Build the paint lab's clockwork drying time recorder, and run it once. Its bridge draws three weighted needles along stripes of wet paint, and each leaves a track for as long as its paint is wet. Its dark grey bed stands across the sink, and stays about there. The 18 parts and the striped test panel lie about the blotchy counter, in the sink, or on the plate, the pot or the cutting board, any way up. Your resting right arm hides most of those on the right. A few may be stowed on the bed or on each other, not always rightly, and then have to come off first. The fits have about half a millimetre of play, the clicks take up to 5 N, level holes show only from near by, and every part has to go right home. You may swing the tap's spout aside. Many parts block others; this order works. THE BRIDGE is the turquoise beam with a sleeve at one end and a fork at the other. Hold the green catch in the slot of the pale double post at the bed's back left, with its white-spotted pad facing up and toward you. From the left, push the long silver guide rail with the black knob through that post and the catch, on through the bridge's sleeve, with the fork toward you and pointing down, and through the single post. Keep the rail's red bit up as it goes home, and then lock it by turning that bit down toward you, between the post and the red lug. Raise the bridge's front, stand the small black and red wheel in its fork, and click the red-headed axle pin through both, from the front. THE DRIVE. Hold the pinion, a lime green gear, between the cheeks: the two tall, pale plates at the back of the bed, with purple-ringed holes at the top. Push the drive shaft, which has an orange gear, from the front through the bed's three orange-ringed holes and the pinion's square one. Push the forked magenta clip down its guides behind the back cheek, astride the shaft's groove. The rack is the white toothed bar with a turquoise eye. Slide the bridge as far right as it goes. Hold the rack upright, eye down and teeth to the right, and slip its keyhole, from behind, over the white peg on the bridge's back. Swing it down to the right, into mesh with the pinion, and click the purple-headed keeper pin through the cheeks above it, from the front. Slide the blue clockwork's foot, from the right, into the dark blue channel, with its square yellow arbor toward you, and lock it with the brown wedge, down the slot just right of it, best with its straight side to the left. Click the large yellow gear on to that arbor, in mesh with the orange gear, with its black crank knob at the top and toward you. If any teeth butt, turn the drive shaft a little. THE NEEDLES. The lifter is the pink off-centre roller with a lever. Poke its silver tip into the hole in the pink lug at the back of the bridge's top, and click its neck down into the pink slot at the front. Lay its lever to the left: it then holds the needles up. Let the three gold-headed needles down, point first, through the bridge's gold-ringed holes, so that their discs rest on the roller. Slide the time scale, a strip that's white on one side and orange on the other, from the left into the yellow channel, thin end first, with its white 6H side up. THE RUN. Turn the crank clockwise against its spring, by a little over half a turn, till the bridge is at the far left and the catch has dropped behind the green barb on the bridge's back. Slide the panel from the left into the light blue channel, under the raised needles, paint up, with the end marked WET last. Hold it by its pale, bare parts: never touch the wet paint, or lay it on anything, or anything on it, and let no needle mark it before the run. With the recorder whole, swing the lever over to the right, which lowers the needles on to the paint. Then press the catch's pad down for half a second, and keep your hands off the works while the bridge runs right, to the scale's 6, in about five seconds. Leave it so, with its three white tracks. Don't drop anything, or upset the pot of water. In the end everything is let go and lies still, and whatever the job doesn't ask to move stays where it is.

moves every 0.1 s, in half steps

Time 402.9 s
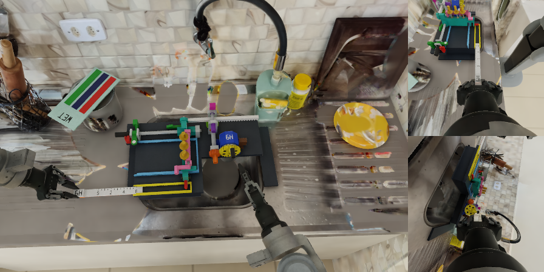C562 R522700337460510591474403499028e616683205 L409719322544590502506500400022e346632239

L512500500
L514500502
L516500501502500498490
L510500500
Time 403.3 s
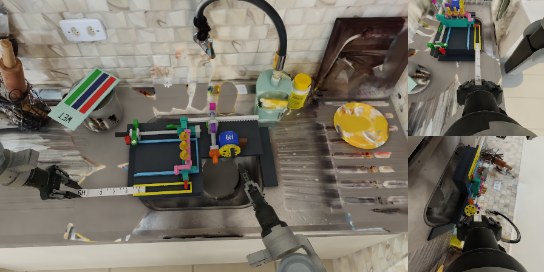C562 R522700337460510591474403499028e616683205 L411720322545589503506500400022e346632240

L510500500e503490504
L512500500e503488508
L513500502
L508500501
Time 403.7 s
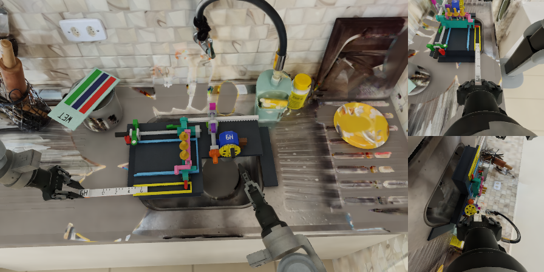C562 R522700337460510591474403499028e616683205 L412720322545589503506500400022e347630240

L506500501
hold
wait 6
L510500500
L520500500
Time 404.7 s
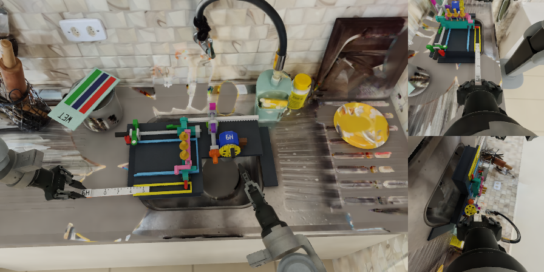C562 R522700337460510591474403499028e616683205 L414720322545589503506500400022e347630241

L533500502
L539500503
L543498503
L541500501
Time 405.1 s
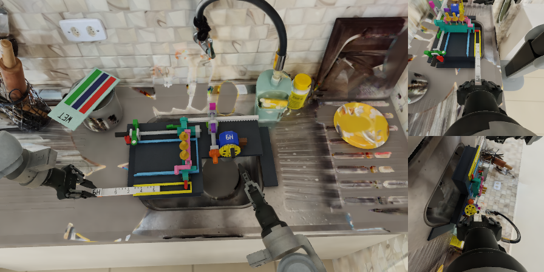C562 R522700337460510591474403499028e616683205 L422720323545589503506500400022e349628245

L541500501
L543500503
L545500502
L541500501
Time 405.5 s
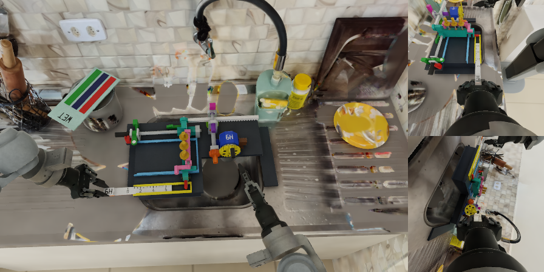C562 R522700337460510591474403499028e616683205 L431720324545589503506500400022e351627249

L524500500
L520500500
L522500500
L522500500
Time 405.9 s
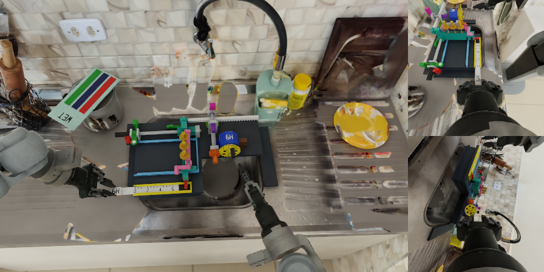C562 R522700337460510591474403499028e616683205 L435720324545589503506500400022e352626252

L516500499
L510500500e508484509
L510500500e510482510
L510500500
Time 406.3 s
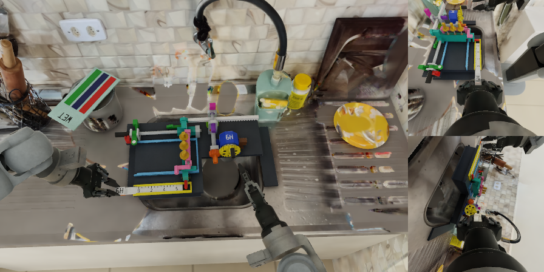C562 R522700337460510591474403499028e616683205 L438720324545589503506500400022e353624254

L512500500
L512500500
L508500499
hold
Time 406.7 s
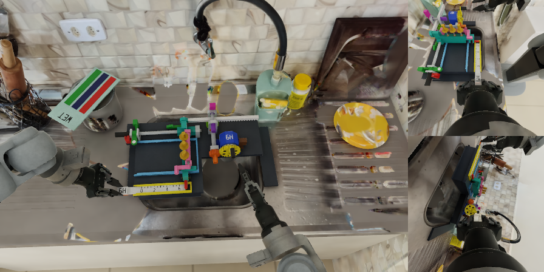C562 R522700337460510591474403499028e616683205 L440720324545589503506500400022e354623255

Le505492503
Le505492503
hold
hold
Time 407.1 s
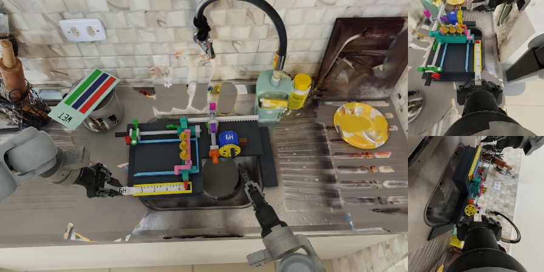C562 R522700337460510591474403499028e616683205 L440720324545589503506500400022e355622255

L506500499
L510500500
L510500500
L508500499
L510500500
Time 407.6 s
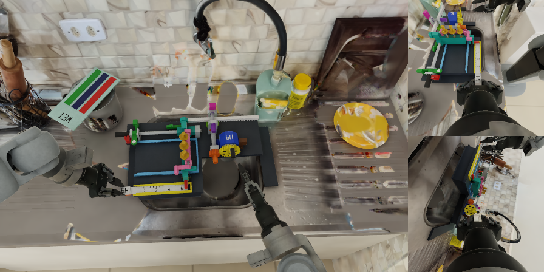C562 R522700337460510591474403499028e616683205 L441720324545589503506500400022e355622256

L510500500e512482510
L512500500e512480510
L510500500
L506500499
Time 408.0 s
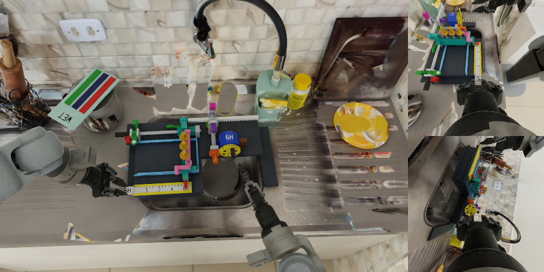C562 R522700337460510591474403499028e616683205 L443720324545589503506500400022e357620258

L500500500
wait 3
L500500500500500500518
L500500500500500500518
L500500500500500500515
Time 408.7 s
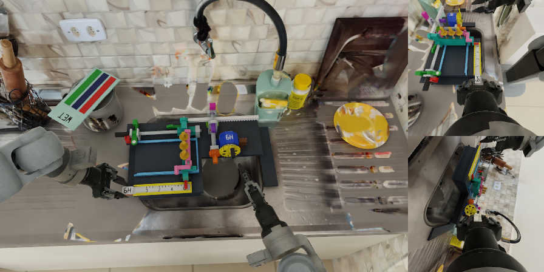C562 R522700337460510591474403499028e616683205 L443720324545589503506500400036e357620258

L498500502500500500505
hold
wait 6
R489500520498498502500 L494490499
R481500540 L490480500
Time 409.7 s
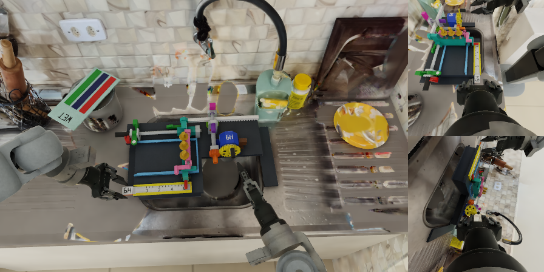C562 R520701340460511591474403500028e615686207 L443719324545589502505500400038e356619257

R480498546 L477462506504498501500
R479498544 L467450508509496503500
R484500533 L455460524530492509500
R488498526 L445476536547488516500e461512416
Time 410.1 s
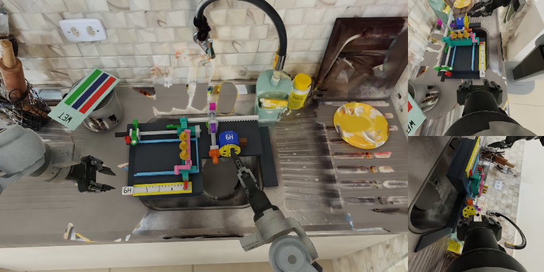C562 R517701347460511591475403500028e611694213 L434711330540590519510516402038e352620247

R492500514 L445486534556488517500e459530408
R497500505 L446490538560488518500
L447494536560486518500
L451490535560488518500
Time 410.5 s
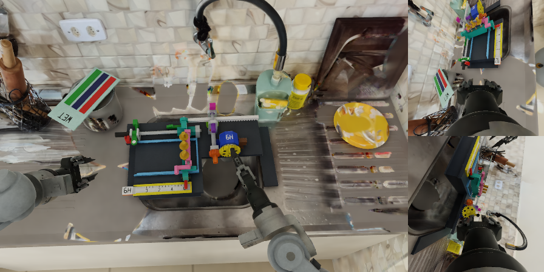C562 R517701348460510591475403500028e610696214 L419708341523576561515559421038e344630230

L450490537560488518500
L448494538560486518500
L447498536560486518500
L443498536558486518500
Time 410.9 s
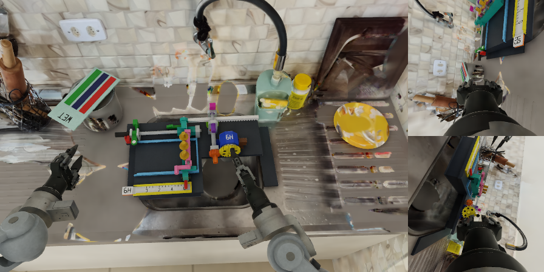C562 R517701348460510591475403500028e610696214 L407705351506541591511591459038e343639226

L438502539558484518500
L433500544558484520500
L441500537550486518500e528508613
L455502530539490515500e529520594
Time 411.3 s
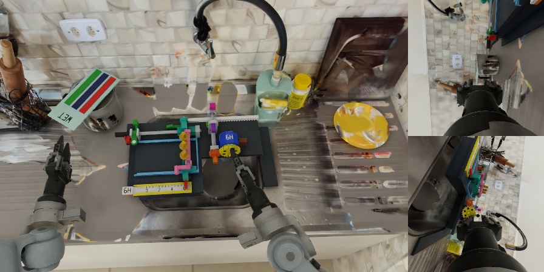C562 R517701348460510591475403500028e610696214 L396703359494504600502600496038e347638243

L476504516518496509500
L489502506
hold
hold
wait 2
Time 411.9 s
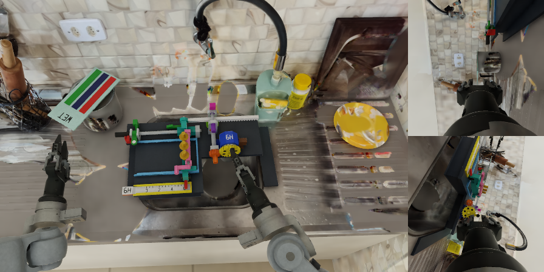C562 R517701348460510591475403500028e610696214 L394704360493500600499600500038e348639247

R500498500500498502473
R500498500500498502473
R504502501500502500483
R502500502500502500489
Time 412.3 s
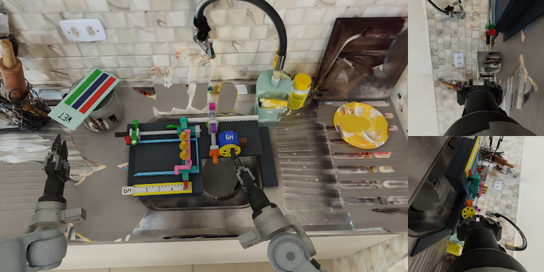C562 R516701348459510591475403499012e610696214 L394704360493500600499600500038e348639247

R502500502500500500489
R502500500500500500489
hold
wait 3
R507500503
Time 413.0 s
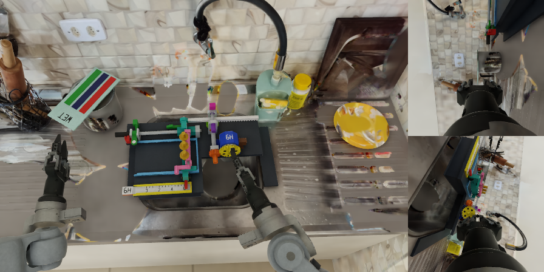C562 R516701348459510591476403499012e610696214 L394704360493499600499600500038e348639247

R511502504
R515502505
R519504507
R522506508
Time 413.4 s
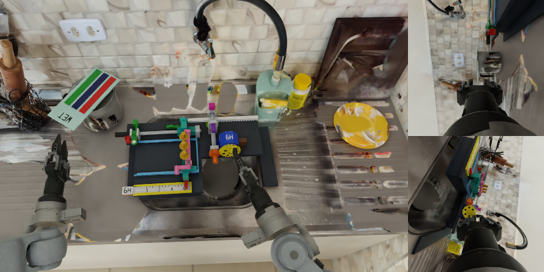C562 R518701348458510590476403499012e611694213 L394704360493499600499600500038e348639247

R524508508
R524510508
R526512508
R526514508
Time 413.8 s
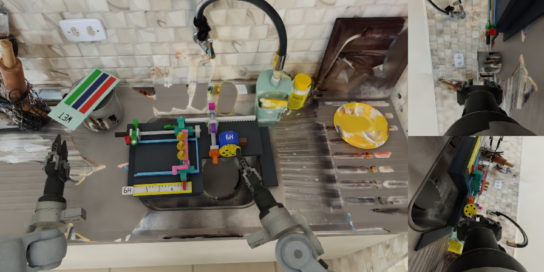C562 R521702348458509590476403499012e612692212 L394704360493499600499600500038e348639247

R526516508
R523518506
R521520506
R521522506
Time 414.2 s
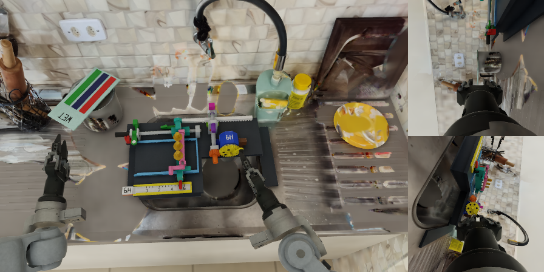C562 R523704349458509590476403498012e613691211 L394704360493499600499600500038e348639247

R519524507
R519528507
R519530505
R517534505
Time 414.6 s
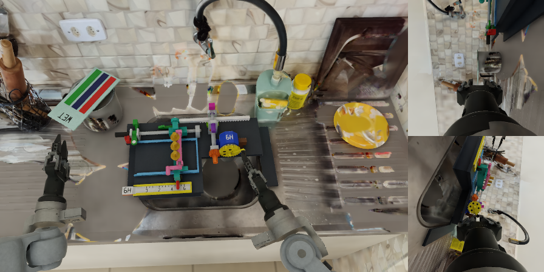C562 R525706349458508590476403497012e613691210 L394704360493499600499600500038e348639247

R515534505
R511536504
R500500500500500500490
R500500500
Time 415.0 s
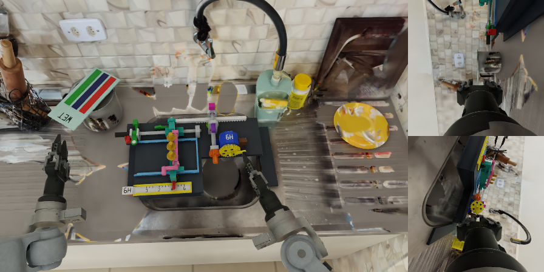C562 R526708349458508591476403497012e613691210 L394704360493499600499600500038e348639247

hold
R500504500
R502506502
R502506502
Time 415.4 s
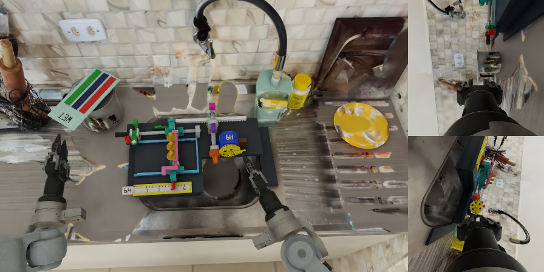C562 R525708349458508591476403497012e613691210 L394704360493499600499600500038e348639247

R504510501
R504514501498502498490
R506520501
R508522501494502499490
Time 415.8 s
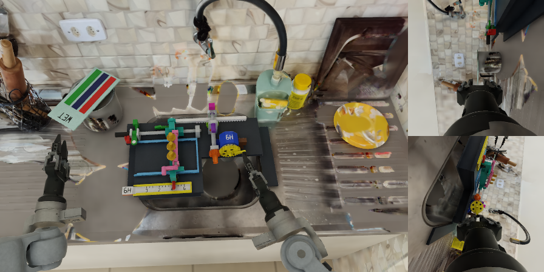C562 R526708349458508591475403497012e613691209 L394704360493499600499600500038e348639247

R509524503
R509526503
R506528501
R506530501
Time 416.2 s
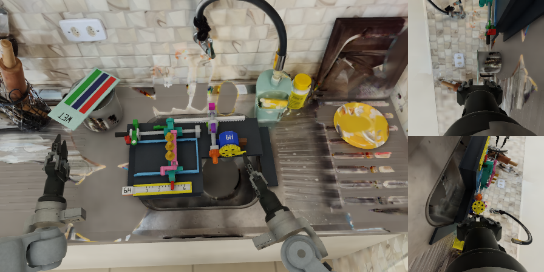C562 R526710349458509591475403498012e612691209 L394704360493499600499600500038e348639247

R504532501
R502532500
R502530500
R500530500
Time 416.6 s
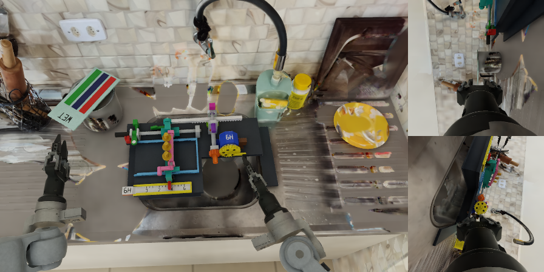C562 R526713349459509591475403498012e612692209 L394704360493499600499600501038e348639247

R498530498
R496530499
R496528499
R494528499
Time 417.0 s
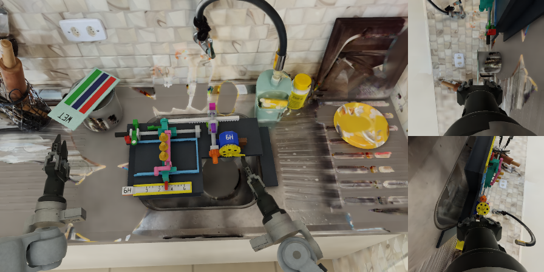C562 R525716349459509591475403498012e610694209 L394704360493499600499600501038e348639247

R491528497
R491526497
R489526498
R487526498
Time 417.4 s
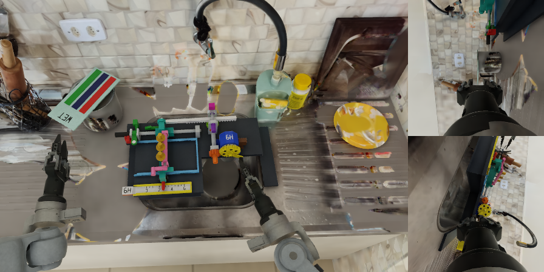C562 R524718349459509591475403498012e609696209 L394704360493499600499600501038e348639247

R487524496
R487522496
R485522497
R483522497
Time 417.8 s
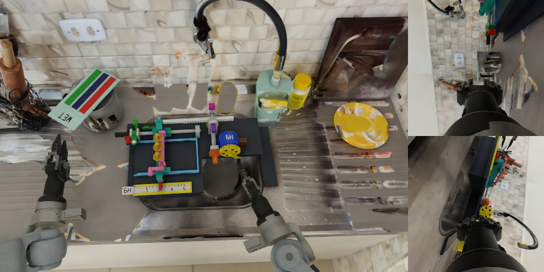C562 R522720349460509591475403498012e608698209 L394704360493499600499600501038e348639247

R481520497
R481518497
R481516497
R481514497
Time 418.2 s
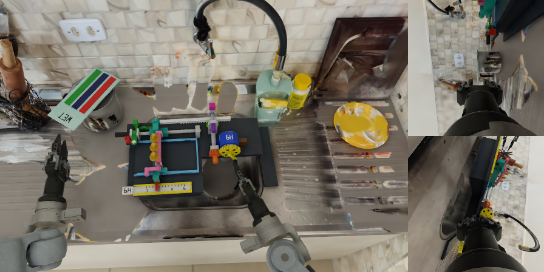C562 R520721348460509591475403499012e606700210 L394704360493499600499600501038e348639247

R481512495
R479512496
R479510496
R477508496
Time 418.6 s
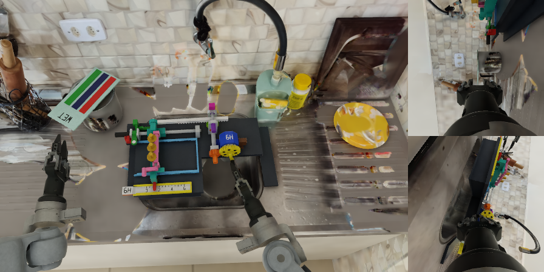C562 R518722348460509591474403499012e605701210 L394704360493499600499600501038e348639247

R477506496
R475506496
R475504496
R475502496
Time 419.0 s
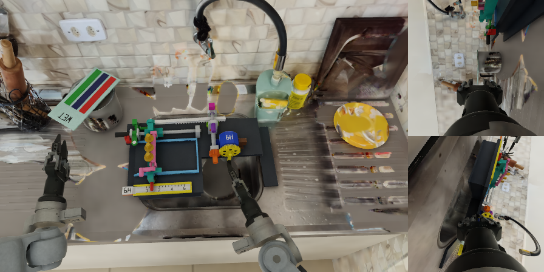C562 R515722348460510591474403499012e603703211 L394704360493499600499600501038e348639247

R475500496
R475498496
R475496496
R475494496
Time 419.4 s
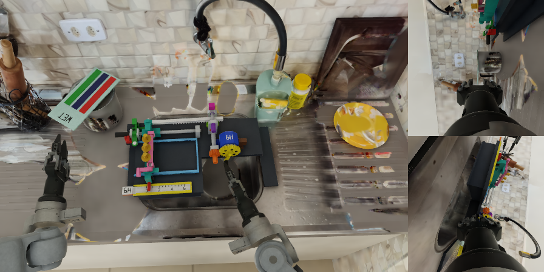C562 R513722348460510591474403500012e602704211 L394704360493499600499600501038e348639247

R475492496
R475490496
R475490498
R477488498
